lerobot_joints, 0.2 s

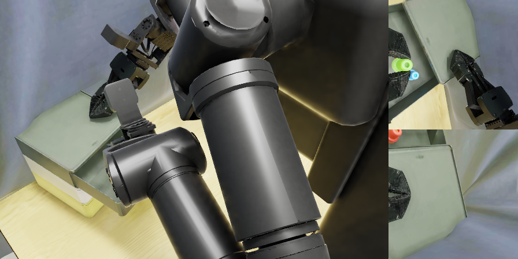R joints -55 -13 85 -81 -43 25 16, 397 231 224, 7 80 -60, 100 -9 0, 0. L joints 63 24 18 -157 27 44 2, 248 242 267, 69 -18 -70, -25 -97 1, 18. Camera -260 492 972, 47 -43 -77, -67 -74 0
{"right_j1.pos": -55.0, "right_j2.pos": -12.5, "right_j3.pos": 85.0, "right_j4.pos": -81.0, "right_j5.pos": -42.5, "right_j6.pos": 24.5, "right_j7.pos": 16.0, "right_grip.pos": 0, "left_j1.pos": 63.1, "left_j2.pos": 23.9, "left_j3.pos": 17.9, "left_j4.pos": -157.2, "left_j5.pos": 26.7, "left_j6.pos": 43.9, "left_j7.pos": 2.2, "left_grip.pos": 19}

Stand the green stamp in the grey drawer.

{"right_j1.pos": -55.0, "right_j2.pos": -12.4, "right_j3.pos": 85.1, "right_j4.pos": -81.1, "right_j5.pos": -42.7, "right_j6.pos": 25.3, "right_j7.pos": 15.5, "right_grip.pos": 0, "left_j1.pos": 62.0, "left_j2.pos": 22.6, "left_j3.pos": 18.4, "left_j4.pos": -149.6, "left_j5.pos": 25.7, "left_j6.pos": 38.8, "left_j7.pos": 0.8, "left_grip.pos": 3}
